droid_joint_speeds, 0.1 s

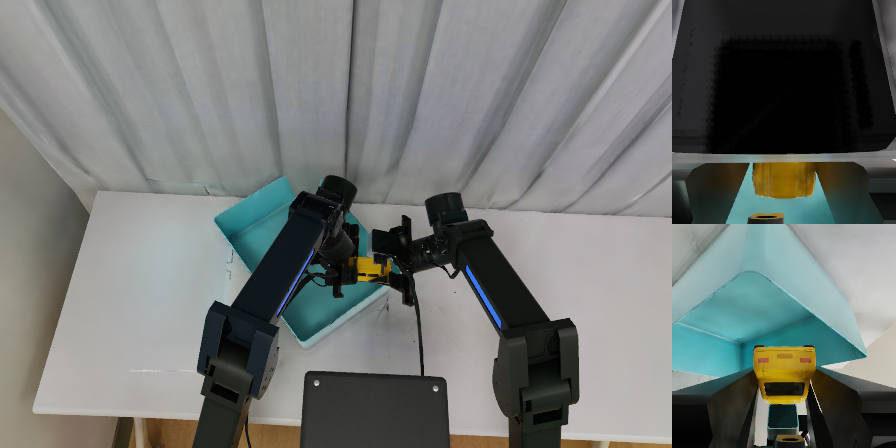R joints 14 134 104 -48 -46 -71, 442 -9 160, -2 72 -70, -100 -1 1, 44. L joints -20 136 118 -65 20 -110, 442 30 157, -1 -36 -93, -100 0 1, 44. Camera 68 58 1066, 46 1 -89, 6 -100 2

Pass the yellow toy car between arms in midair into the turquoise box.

[-0.03, -0.01, 0.07, -0.09, -0.06, -0.06, 0.10, 0.00, 0.02, 0.00, -0.01, -0.01, -0.01, 1.00]
